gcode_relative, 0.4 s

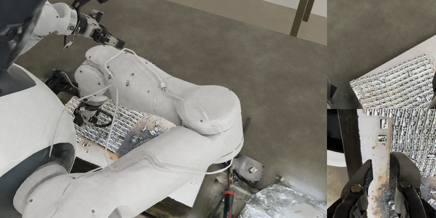R 235 108 143, -13 34 -93, 94 35 0, 19. L 455 242 248, 79 -13 -60, -16 -99 1, 120. Camera -89 -545 991, 45 48 -75, 72 -69 0

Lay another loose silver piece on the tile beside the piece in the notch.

T1 G91 G1 X-0.3 Y-0.1 Z0.0 A0.0 B0.0 C0.0 S19.1
